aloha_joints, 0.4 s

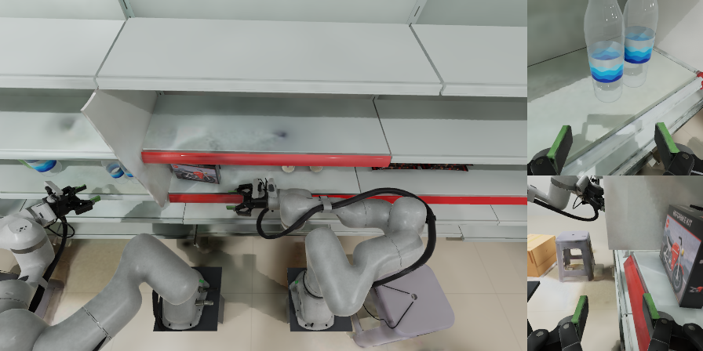R joints 105 -89 -117 -165 -20 184 -97, 314 91 77, 4 99 -14, 100 -3 5, 60. L joints -36 -73 103 -123 7 125 99, 341 669 82, 76 -52 -40, -56 -83 2, 86. Camera -179 -33 1054, 53 -2 -84, 0 -100 2
[-0.633, -1.273, 1.795, -2.140, 0.129, 2.188, 1.728, 1.00, 1.826, -1.559, -2.051, -2.881, -0.346, 3.206, -1.693, 0.70]

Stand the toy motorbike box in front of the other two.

[-0.633, -1.273, 1.795, -2.140, 0.129, 2.188, 1.728, 1.00, 1.828, -1.526, -2.070, -2.898, -0.350, 3.243, -1.703, 0.70]
